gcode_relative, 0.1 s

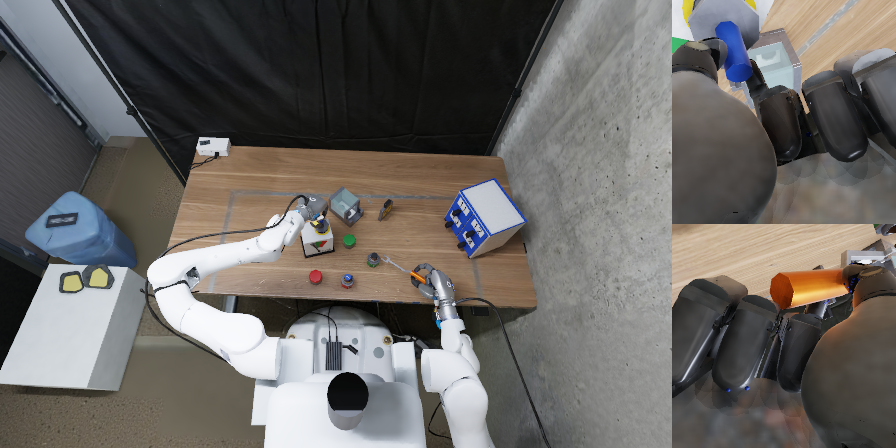R 369 -247 99, 45 60 -66, -84 54 -9, 16, tips -54 -152 225, -52 -176 224, -27 -140 130, -8 -146 122, 9 -152 116. L 531 99 181, 0 0 -100, 100 -8 0, 15, tips -56 159 216, -57 184 216, -28 152 127, -8 157 118, 9 162 111. Camera -86 39 1314, 47 1 -88, 3 -100 1

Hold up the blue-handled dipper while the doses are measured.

T1 G91 G1 X-3.0 Y1.5 Z-3.8 A0.0 B0.0 C0.0 S0.0
T2 G91 G1 X0.0 Y0.1 Z-0.7 A0.0 B0.0 C0.0 S0.0
